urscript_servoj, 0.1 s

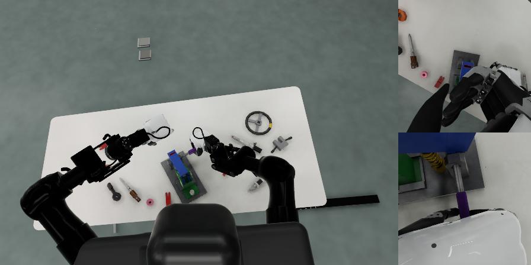R joints 72 -6 -8 62 -66 6 -23, 461 -16 65, -17 43 -89, 96 27 -5, 13, tips -36 129 218, -31 159 204, -40 120 159, -60 125 150, -80 130 142. L joints -95 40 -6 -95 106 -37 -7, 438 102 283, 3 -2 -100, 60 -80 4, 55, tips 36 109 226, 29 179 206, 41 123 159, 61 128 151, 82 135 145. Camera 22 -29 1224, 41 -1 -91, -6 -100 -2
servoj([1.2574, -0.1037, -0.1376, 1.0876, -1.1606, 0.1101, -0.4093]) # right
rq_move(220) # right
set_thumb([-0.036, 0.129, 0.218]) # right
set_index([-0.031, 0.159, 0.204]) # right
set_middle([-0.040, 0.120, 0.159]) # right
set_ring([-0.060, 0.125, 0.150]) # right
set_little([-0.080, 0.130, 0.142]) # right
servoj([-1.6665, 0.6904, -0.1032, -1.6618, 1.8537, -0.6524, -0.1224]) # left
rq_move(104) # left
set_thumb([0.036, 0.109, 0.226]) # left
set_index([0.029, 0.179, 0.206]) # left
set_middle([0.041, 0.123, 0.159]) # left
set_ring([0.061, 0.128, 0.151]) # left
set_little([0.082, 0.135, 0.145]) # left

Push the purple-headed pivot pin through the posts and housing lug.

servoj([1.2578, -0.0953, -0.1351, 1.0933, -1.1582, 0.1107, -0.4110]) # right
rq_move(255) # right
rq_move(92) # left
set_thumb([0.036, 0.110, 0.226]) # left
